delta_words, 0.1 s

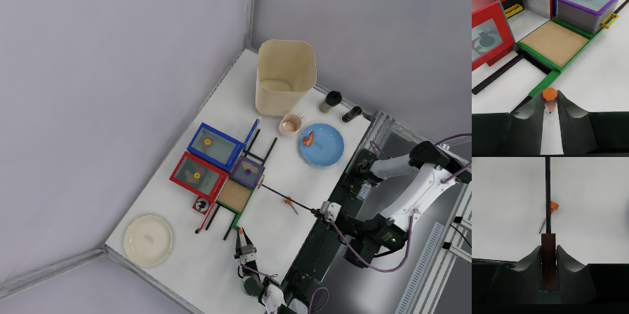R 302 833 -60, -67 66 35, 46 1 89, 18. L 18 924 -135, -24 15 96, 97 0 24, 16. Camera 986, 0 98 18, 100 0 0

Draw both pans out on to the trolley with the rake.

R left 31 up 8 near 26 tipright 1 close 18 L right 1 down 2 near 1 tipaway 0 close 7
